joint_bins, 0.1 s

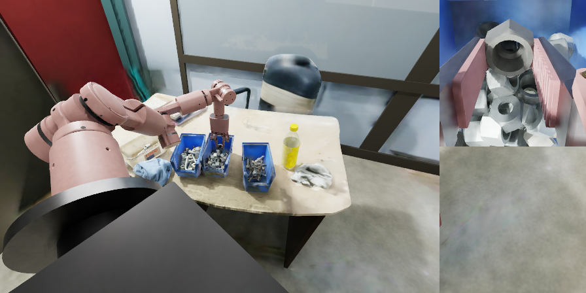R joints -101 83 115 -97 31 45 -16, 584 -454 10, 75 0 -67, 2 -100 2, 81. L joints -121 -63 104 -72 -36 92 -52, 559 557 73, 6 4 -100, 56 -83 0, 28. Torso joints 162. Base. Head 44 42. Camera 41 39 724, 53 53 -67, 70 -71 -1

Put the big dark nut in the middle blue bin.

128 128 128 128 128 128 128 254 128 128 128 128 128 128 128 0 128 128 128 128 128 128
